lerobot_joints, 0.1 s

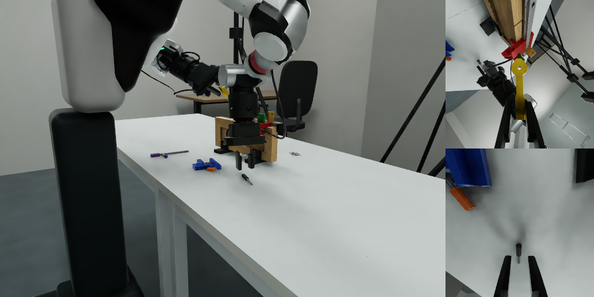R joints -66 -45 80 -103 -50 79 -82, 231 -153 44, 0 1 -100, 98 -22 0, 26. L joints -30 73 -54 -134 -10 11 -99, 263 42 253, 53 -68 -50, 75 11 65, 16. Camera -296 -916 328, 49 83 -25, 86 -51 0
{"right_j1.pos": -66.0, "right_j2.pos": -44.9, "right_j3.pos": 79.8, "right_j4.pos": -103.0, "right_j5.pos": -50.2, "right_j6.pos": 78.9, "right_j7.pos": -81.9, "right_grip.pos": 52, "left_j1.pos": -30.4, "left_j2.pos": 73.2, "left_j3.pos": -53.6, "left_j4.pos": -134.2, "left_j5.pos": -9.9, "left_j6.pos": 10.7, "left_j7.pos": -99.0, "left_grip.pos": 31}

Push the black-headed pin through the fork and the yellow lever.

{"right_j1.pos": -64.6, "right_j2.pos": -42.9, "right_j3.pos": 81.0, "right_j4.pos": -98.6, "right_j5.pos": -48.8, "right_j6.pos": 76.1, "right_j7.pos": -83.2, "right_grip.pos": 50, "left_j1.pos": -30.4, "left_j2.pos": 73.2, "left_j3.pos": -53.6, "left_j4.pos": -134.2, "left_j5.pos": -9.9, "left_j6.pos": 10.7, "left_j7.pos": -99.0, "left_grip.pos": 0}
